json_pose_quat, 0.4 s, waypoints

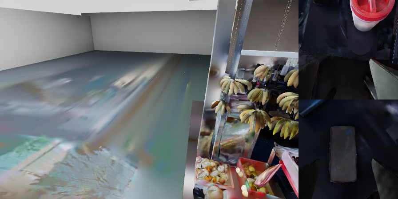R 139 -580 355, 34 -81 -48, -93 -37 -4, 86. L 273 -123 419, 77 -27 -58, -36 -93 -4, 86. Camera -2254 2560 1298, 89 -19 -41, -21 -98 0
{"right": {"position": [0.139, -0.580, 0.355], "rotation": [0.271, 0.708, -0.491, 0.429], "gripper": 0.086}, "left": {"position": [0.273, -0.123, 0.419], "rotation": [0.065, 0.871, -0.171, 0.455], "gripper": 0.086}}

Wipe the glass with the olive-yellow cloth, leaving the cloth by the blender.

{"right": {"position": [0.140, -0.582, 0.358], "rotation": [0.274, 0.706, -0.489, 0.433], "gripper": 0.087}, "left": {"position": [0.281, 0.035, 0.452], "rotation": [-0.052, 0.904, 0.074, 0.418], "gripper": 0.087}}
